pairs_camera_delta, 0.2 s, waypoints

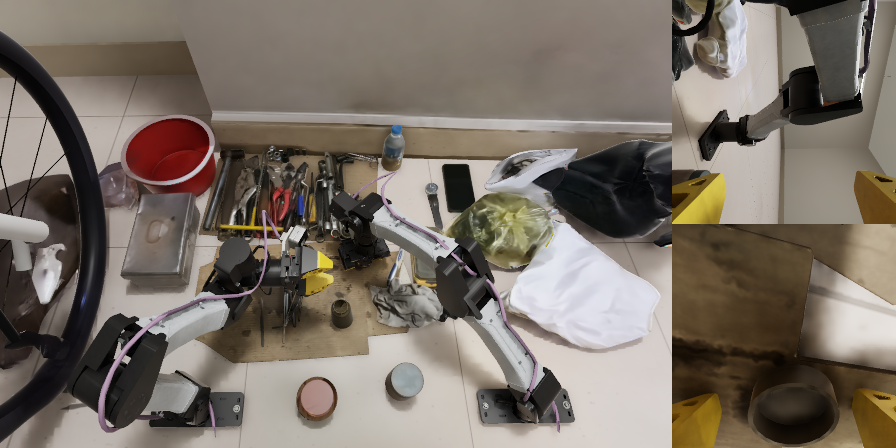R 73 97 1076, 1 51 86, 95 -28 15, 67. L -18 98 822, 100 -1 0, -1 -51 -86, 67. Camera 994, -1 -51 -86

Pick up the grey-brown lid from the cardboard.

R: grip=-40 | L: position x=+0 y=+0 z=+0 rotation rx=+0.1 ry=+0.0 rz=+0.0 grip=-1
